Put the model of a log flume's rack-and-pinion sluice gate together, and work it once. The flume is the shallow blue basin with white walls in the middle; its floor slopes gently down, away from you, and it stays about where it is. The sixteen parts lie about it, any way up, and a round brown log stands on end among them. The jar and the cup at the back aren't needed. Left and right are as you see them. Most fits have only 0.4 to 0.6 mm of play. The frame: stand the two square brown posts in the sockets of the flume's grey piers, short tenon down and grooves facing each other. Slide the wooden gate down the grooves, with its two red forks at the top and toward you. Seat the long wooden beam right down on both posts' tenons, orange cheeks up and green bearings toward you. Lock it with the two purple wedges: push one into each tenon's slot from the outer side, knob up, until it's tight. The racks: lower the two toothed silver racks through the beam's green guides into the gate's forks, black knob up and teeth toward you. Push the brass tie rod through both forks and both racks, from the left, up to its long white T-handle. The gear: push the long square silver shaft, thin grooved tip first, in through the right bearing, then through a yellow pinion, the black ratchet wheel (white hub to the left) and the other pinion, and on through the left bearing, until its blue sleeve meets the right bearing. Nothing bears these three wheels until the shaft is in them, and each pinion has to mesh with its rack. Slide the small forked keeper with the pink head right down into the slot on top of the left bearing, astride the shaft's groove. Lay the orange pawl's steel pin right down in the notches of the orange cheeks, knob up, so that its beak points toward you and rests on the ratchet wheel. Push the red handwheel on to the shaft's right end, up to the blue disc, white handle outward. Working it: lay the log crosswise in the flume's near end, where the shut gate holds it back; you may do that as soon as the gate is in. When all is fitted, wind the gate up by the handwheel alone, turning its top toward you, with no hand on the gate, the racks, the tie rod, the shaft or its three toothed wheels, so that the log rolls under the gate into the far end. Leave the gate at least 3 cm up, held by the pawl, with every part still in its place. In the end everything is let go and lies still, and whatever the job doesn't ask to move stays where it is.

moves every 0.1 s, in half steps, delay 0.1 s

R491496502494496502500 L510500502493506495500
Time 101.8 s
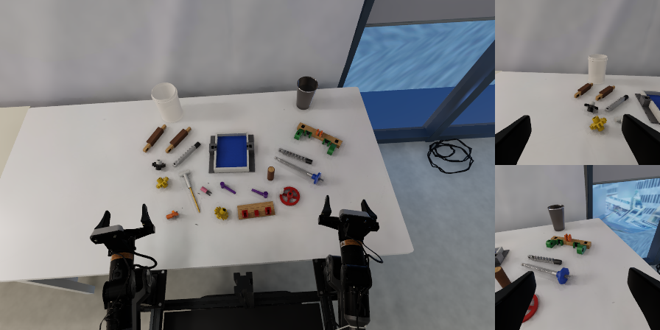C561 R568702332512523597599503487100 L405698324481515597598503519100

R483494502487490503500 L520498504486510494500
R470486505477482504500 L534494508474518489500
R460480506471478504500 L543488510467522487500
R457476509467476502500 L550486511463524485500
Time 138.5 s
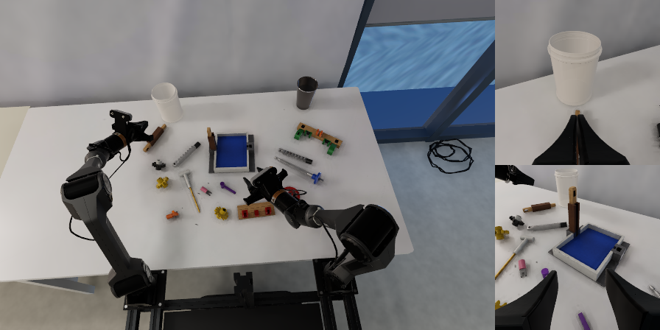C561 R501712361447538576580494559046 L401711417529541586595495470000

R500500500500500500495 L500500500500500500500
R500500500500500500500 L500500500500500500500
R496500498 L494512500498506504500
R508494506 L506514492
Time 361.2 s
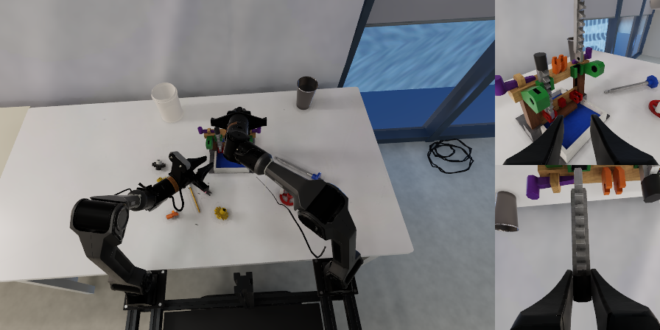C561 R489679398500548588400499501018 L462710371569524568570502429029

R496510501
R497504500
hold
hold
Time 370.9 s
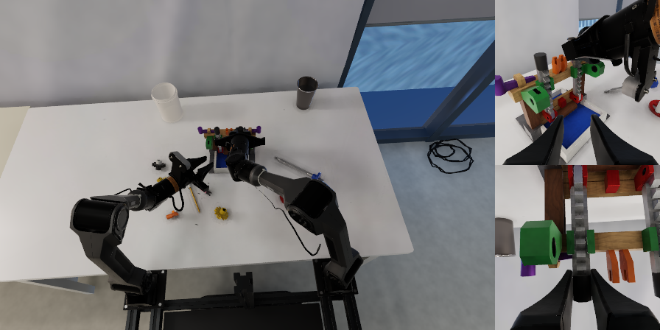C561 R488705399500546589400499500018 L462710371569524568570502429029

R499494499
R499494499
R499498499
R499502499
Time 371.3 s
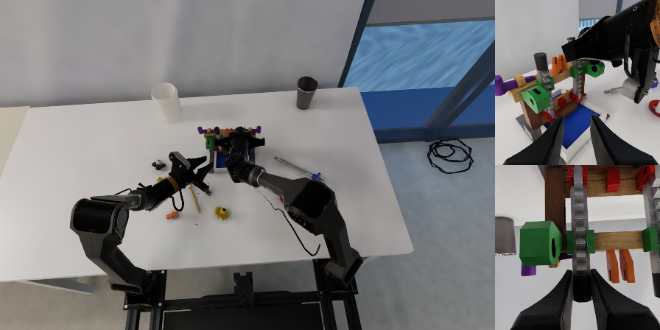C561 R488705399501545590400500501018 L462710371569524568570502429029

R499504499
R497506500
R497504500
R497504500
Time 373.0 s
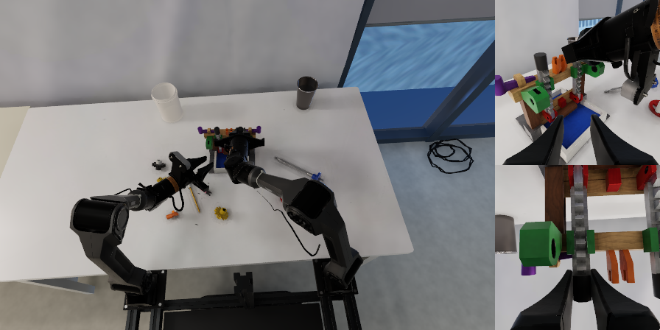C561 R488705399501543590400500501019 L462710371569524568570502429029

R500502500499498501507
R501488504
R501478507
R500480506
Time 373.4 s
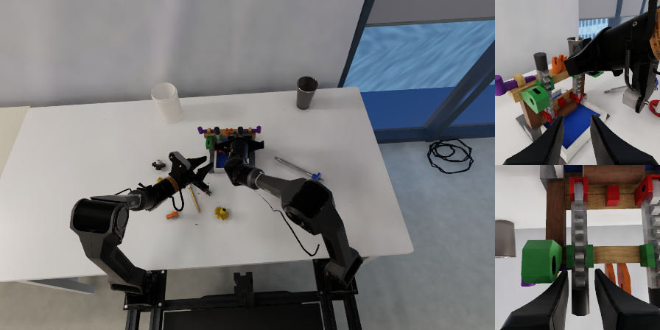C561 R488708398501545589400502500027 L462710371569524568570502429029

R501470489504502504500
R503458470505504503500
R505452455504504502500
R507454445
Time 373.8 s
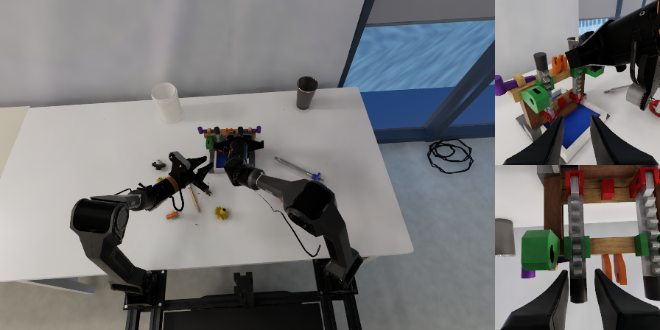C561 R487705395500545590400500500027 L462710371569524568570502429029

R508472418492504512500
R510486394484506525500
R517522375473510542500
R522552371466514555500
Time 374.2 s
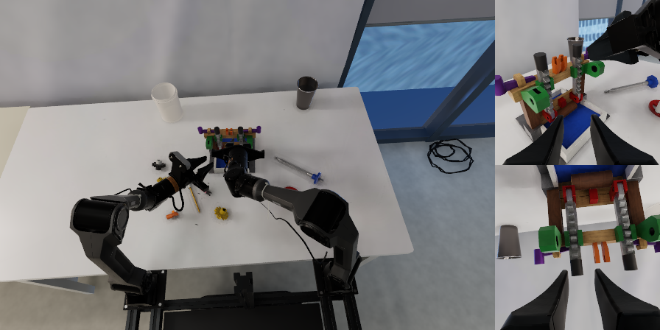C561 R487701381496549587400490501027 L462710371569524568570502429029

R523574375458520561500 L497476508499498501500
R517582381454522562500 L491450516497494503500
R511580392451526559500 L458460561487470509500
R503576398450526558500 L428480599479450516500
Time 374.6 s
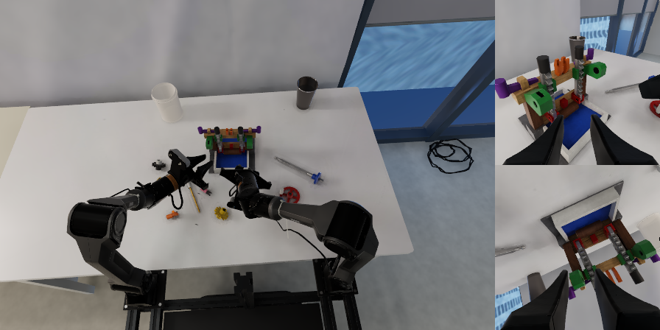C561 R491712361487565575409461517027 L461708373567527569572503430029

R496570405447530555500 L403508610471436518506
R491566409449532554500 L390520605466430516506
R482556414447534552500 L393530584461430510512
R481550418447536552500 L398540566456432507509
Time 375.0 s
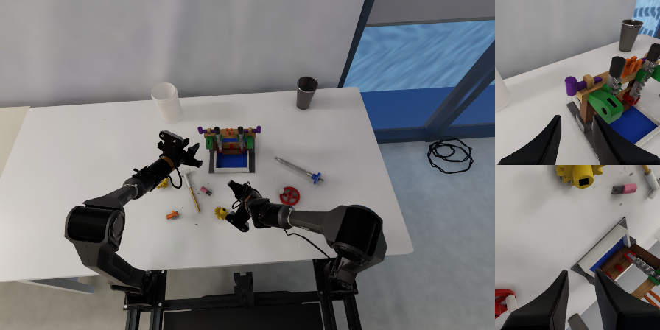C561 R491724346477578558429446545027 L445708390537544582590505457036

R475540426449538551500 L410546540450434501513
R473534430449540551500 L421548522448436498509
R470524439450542549500 L439548498444440494510
R468518446452544548500 L453550480443444490507
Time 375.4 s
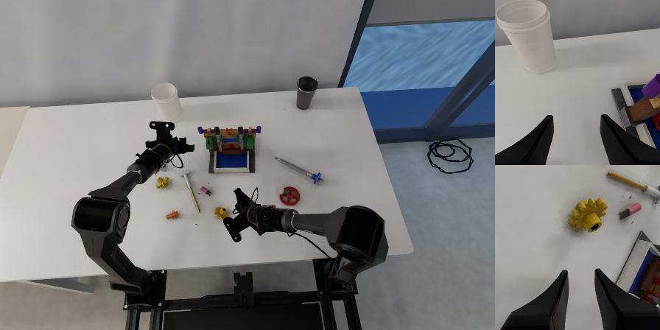C561 R488731334465584541457447573027 L430715397505566575600501492052

R466510458455546548500 L477548459437450486500
R464506465455548548500 L493546447434454483500
R465500475456550547500 L517540432432460480500
R466498482456550547500 L534534421430466479500
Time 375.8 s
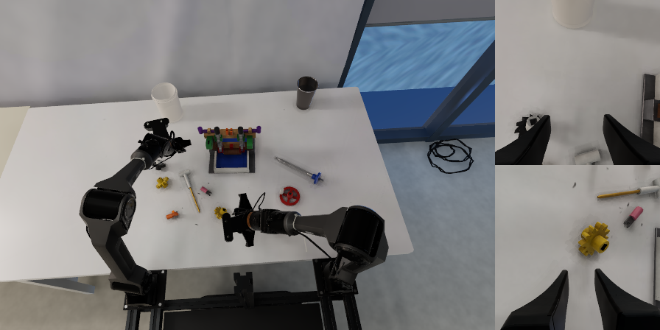C561 R481733327450581530496463593027 L424723390491590543597497525057

R468496494459552547500 L547536418430472479500
R470494502459552547500 L556540418432478478500
R475488514463554546500 L542546444451486484500
R479486524463556546500 L526548469471492491500
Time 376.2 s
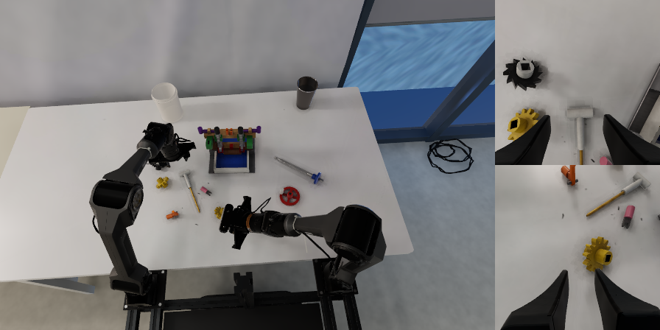C561 R476731325439574529526484595027 L430728380497599512593498537057

R485484537468558545500 L513532488489496497500
R489484545468560545500 L509514498
R495482555470562545500 L508502500
R502482562470562545500 L508502500
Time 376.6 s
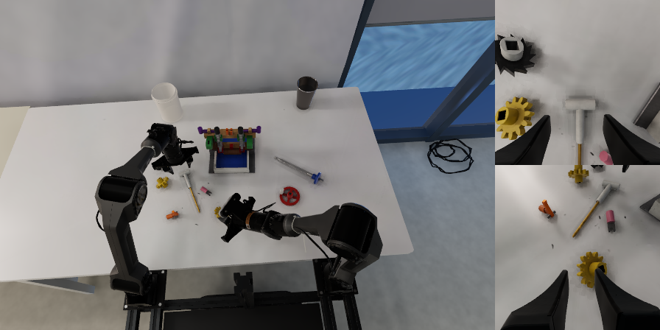C561 R473728331432562538559515580027 L431733377498600503592500539057

R509482570473562545500 L508502500
R513482574475562544500 L508502500
R518484580478564544500 L506502500
R520482586480564544500 L504502502
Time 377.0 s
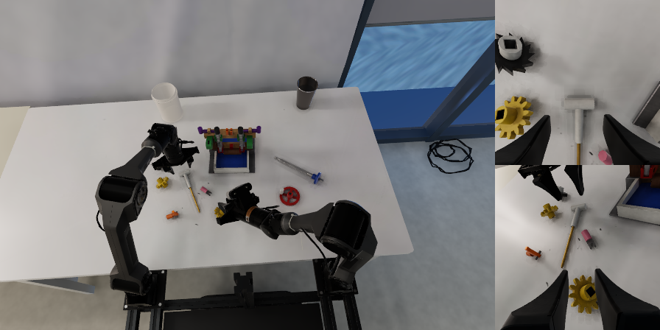C561 R474725340433554551574539555027 L432733377499600503592500539057

R521480596483564547500
R521478602484564549500
R518482610484562549500
R512484615484560551500
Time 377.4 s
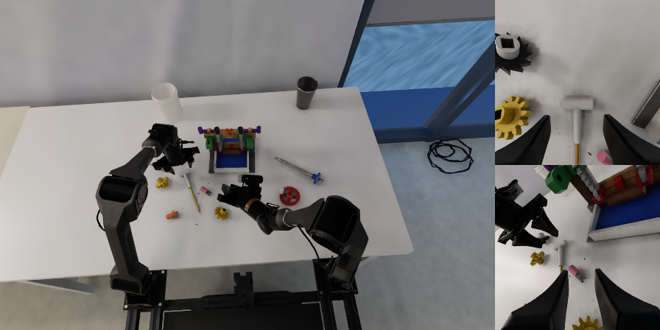C561 R476723355443545569575563522027 L432733377499600503592500540057

R511488618486558550500
R514492618487556552500
R516496593491542541500
R516500569494532529500
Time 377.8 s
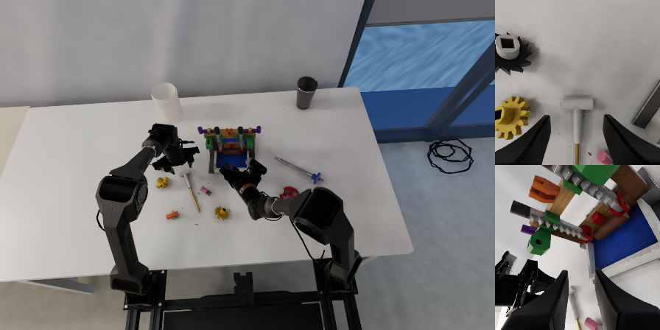C561 R478721373456537582556582493027 L432733377499600503592500540057

R510500539498518515500
R507500520500508506500
R504500510
R504500507
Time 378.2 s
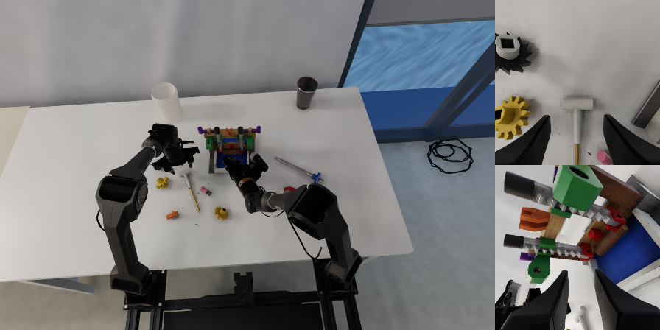C561 R479721379461535585547587486027 L432733377499600503592500540057

R501500507
R501500507
R501500504
hold
hold
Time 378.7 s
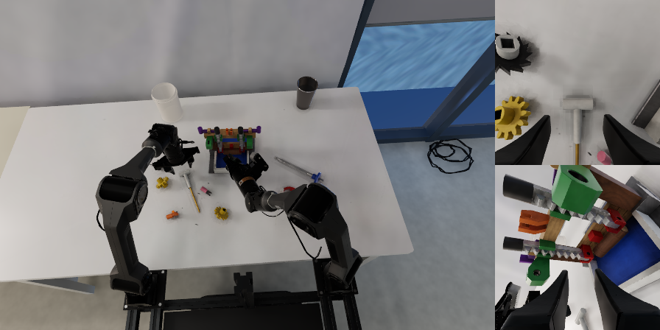C561 R479721380461535585547587485027 L432733377499600503592500540057

hold
L503470495504500502500
L505442490507500502500
L526424448515500514517
L547418405520502528517
L553432367529504536534
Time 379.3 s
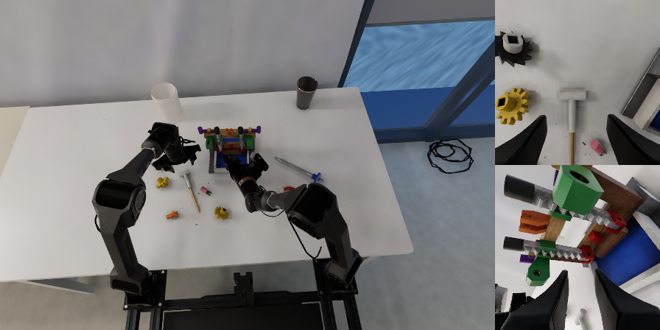C561 R479721380461535585547587486027 L436725374496600509592500540069

L550446354539508538526
L532458362551512527513
L523462372558516518500
L511472410551516506500
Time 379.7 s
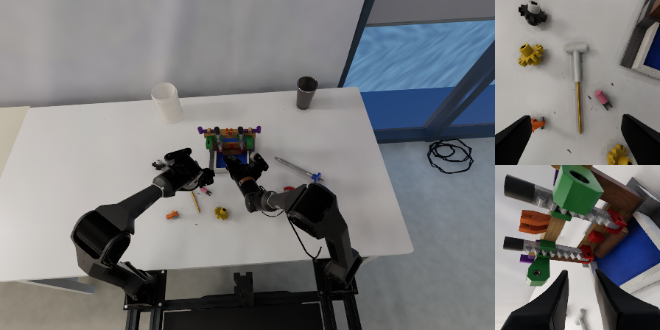C561 R479721380461535585547587486027 L446716346479592534594509533098

L502478442540514500500
L496486474523508499500
L495492491513504499500
L493496498507502502500
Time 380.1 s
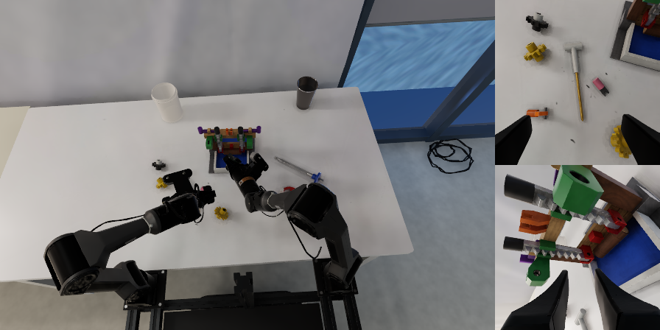C561 R479721380461535585547587486027 L447714339482585549596504529098

L492496500
L492496500
L492496500
L493498501
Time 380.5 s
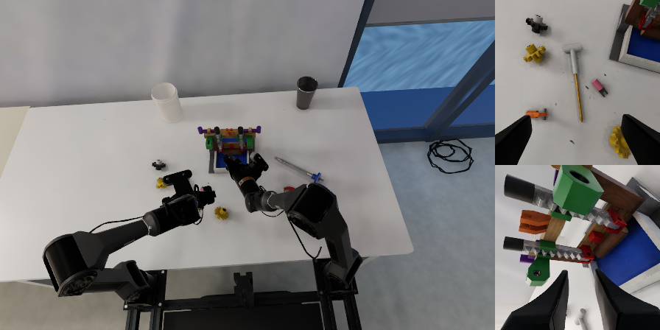C561 R479721380461535585547587486027 L447713339482584551596503529098

L494500500
hold
hold
hold
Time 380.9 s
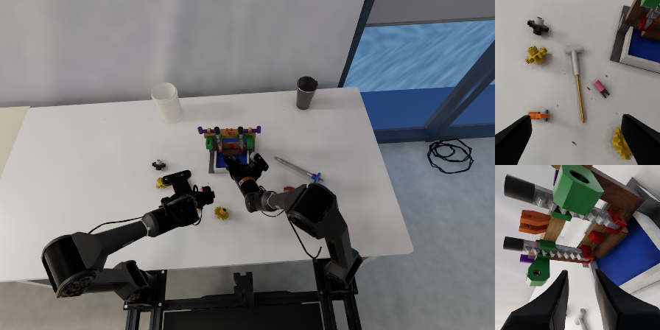C561 R479721380461535585547587486027 L447713339481584551596504528098

hold
L495504512495498497500
L493508525489498497500
L490512533486498496500
L495514539485500495500
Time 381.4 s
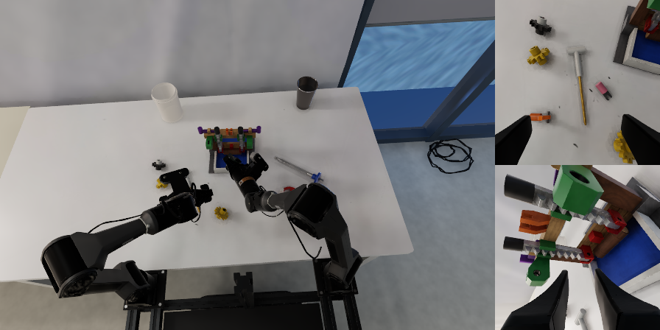C561 R479721380461535585547587486027 L445714341481585549595504530098

L493516541483500493500
L495516542483498493500
L495516542482498492500
L495516542482498492500
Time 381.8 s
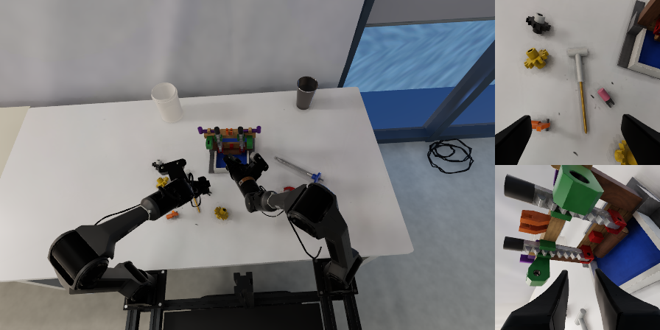C561 R479721380461535585547587486027 L443716347483589541595503531098

L493516544482498492500
L493516544482498492500
L492516545482498492500
L490516546482498492500
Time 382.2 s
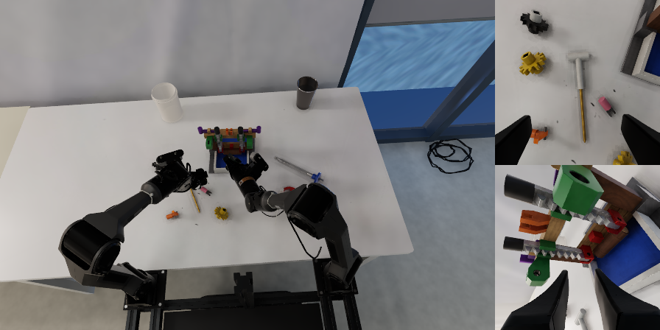C561 R479721380461535585547587486027 L441718355487594532594502533098

L487516546479498492500
L486518545479498492500
L486518542478498493500
L486518542479496492500
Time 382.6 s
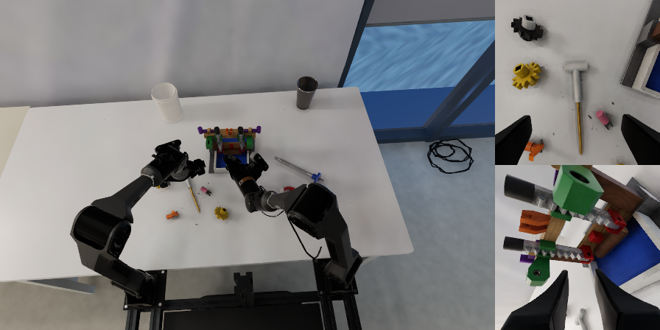C561 R479721380461535585547587486027 L438720363490597523594501535098

L488518540479496492500
L486518542478496490500
L488516540478498490500
L488516540478498490500
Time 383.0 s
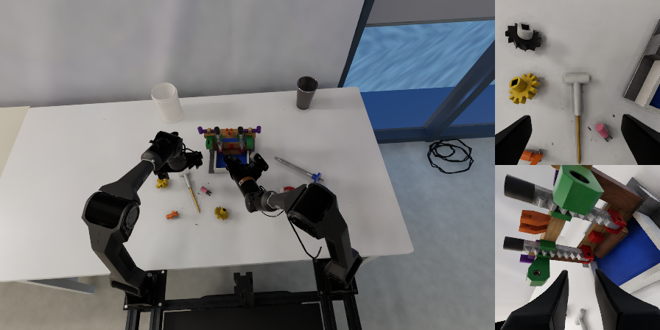C561 R479721380461535585547587486027 L436723370494599513593501537098

L488516538479498492500
L489516536479498492500
L490520531482498492500
L493524525489498491500
